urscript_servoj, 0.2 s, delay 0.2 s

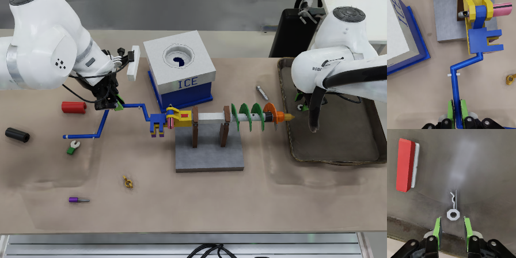R joints -6 12 11 -122 -5 134 80, 567 -359 37, 0 -1 -100, -94 -33 0, 35. L joints -25 -7 3 -129 -18 127 77, 473 174 160, 1 -27 -96, -100 -3 0, 10. Camera -13 -7 858, 51 -2 -86, -1 -100 2
servoj([-0.0962, 0.2038, 0.1874, -2.1323, -0.0794, 2.3450, 1.3960]) # right
rq_move(151) # right
servoj([-0.4359, -0.1228, 0.0595, -2.2464, -0.3097, 2.2188, 1.3524]) # left
rq_move(227) # left

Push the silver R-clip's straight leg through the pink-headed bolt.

servoj([-0.0921, 0.2246, 0.1828, -2.1400, -0.0885, 2.3738, 1.4035]) # right
rq_move(150) # right
rq_move(255) # left
